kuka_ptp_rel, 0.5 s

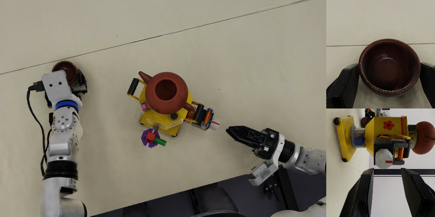R joints -50 -84 109 -9 -36 -3 -69, 214 -138 97, 57 82 1, -2 0 100, 32. L joints -47 37 -33 37 -56 14 10, 445 210 26, 89 1 -46, 1 -100 1, 63. Camera 139 34 833, 21 -5 -98, -22 -97 0

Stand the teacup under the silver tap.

R: GRIP(32.9)
L: PTP_REL {A1 0.91, A2 4.95, A3 0.99, A4 -8.59, A5 -2.90, A6 5.33, A7 1.73}
L: GRIP(21.6)
